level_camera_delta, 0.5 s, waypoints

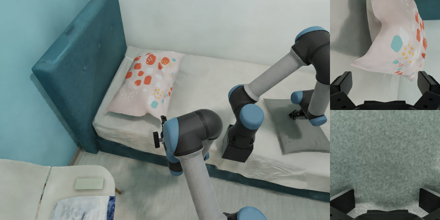R 885 1207 837, 0 100 0, 100 0 4, 85. L -15 1084 729, -20 38 90, -8 -93 37, 85. Camera 1679, 0 80 61, 100 0 0

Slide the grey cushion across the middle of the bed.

R465500530500499500501 L500501500500501500501
